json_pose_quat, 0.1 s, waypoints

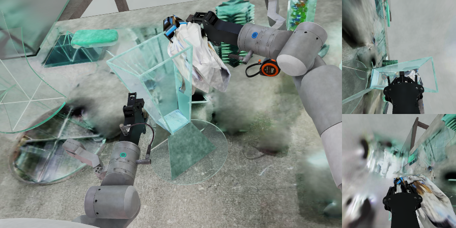R 626 -74 334, 54 84 -4, 24 -20 -95, 30. L 473 62 228, 100 6 -1, 0 3 100, 0. Camera 0 -204 704, 65 27 -71, 18 -96 -20
{"right": {"position": [0.626, -0.074, 0.334], "rotation": [0.626, -0.714, 0.093, -0.298], "gripper": 0.030}, "left": {"position": [0.473, 0.062, 0.228], "rotation": [0.493, 0.478, 0.524, 0.504], "gripper": 0.000}}

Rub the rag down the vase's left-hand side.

{"right": {"position": [0.617, -0.063, 0.336], "rotation": [0.632, -0.713, 0.084, -0.292], "gripper": 0.000}, "left": {"position": [0.472, 0.062, 0.228], "rotation": [0.496, 0.478, 0.519, 0.506]}}
